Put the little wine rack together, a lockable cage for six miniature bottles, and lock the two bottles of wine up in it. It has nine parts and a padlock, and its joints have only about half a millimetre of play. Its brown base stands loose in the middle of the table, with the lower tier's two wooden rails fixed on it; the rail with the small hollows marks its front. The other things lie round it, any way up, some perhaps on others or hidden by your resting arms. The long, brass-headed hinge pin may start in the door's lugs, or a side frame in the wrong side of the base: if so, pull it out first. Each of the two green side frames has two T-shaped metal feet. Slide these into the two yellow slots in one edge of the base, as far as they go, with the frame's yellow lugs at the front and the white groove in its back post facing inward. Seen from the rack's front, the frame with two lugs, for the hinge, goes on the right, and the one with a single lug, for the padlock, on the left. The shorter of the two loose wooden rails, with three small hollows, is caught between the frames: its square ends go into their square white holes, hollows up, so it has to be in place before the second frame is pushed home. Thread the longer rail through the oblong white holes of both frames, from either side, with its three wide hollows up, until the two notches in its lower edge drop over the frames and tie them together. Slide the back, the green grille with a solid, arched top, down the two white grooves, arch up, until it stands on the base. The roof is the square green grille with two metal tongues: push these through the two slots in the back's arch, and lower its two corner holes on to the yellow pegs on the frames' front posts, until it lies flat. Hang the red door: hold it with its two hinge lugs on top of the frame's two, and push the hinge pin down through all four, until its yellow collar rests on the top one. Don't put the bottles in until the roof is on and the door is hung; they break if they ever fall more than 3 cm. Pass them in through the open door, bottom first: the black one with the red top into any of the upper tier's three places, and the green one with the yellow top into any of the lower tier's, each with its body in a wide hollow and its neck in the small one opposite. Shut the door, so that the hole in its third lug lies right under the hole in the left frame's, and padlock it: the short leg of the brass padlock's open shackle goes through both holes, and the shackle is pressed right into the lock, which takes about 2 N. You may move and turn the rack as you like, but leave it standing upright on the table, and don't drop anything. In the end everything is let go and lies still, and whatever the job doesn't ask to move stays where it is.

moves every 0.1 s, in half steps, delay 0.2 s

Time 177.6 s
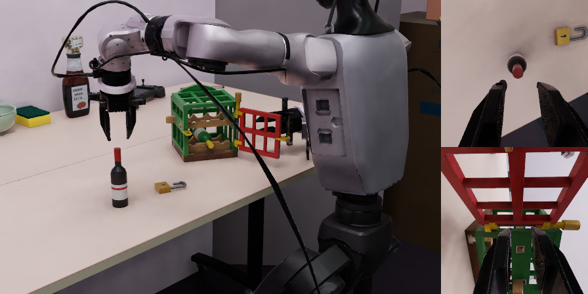C519 R520596570410500456501400497019e595564593 L455583504494596526597500525028e497534476

L496498496
L496498496
L496498496
L497500497
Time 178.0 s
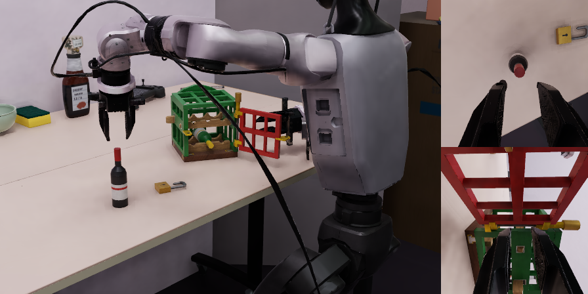C519 R520596570410500456501400497019e595564593 L455583504493597525597500525028e497534476

hold
hold
hold
hold
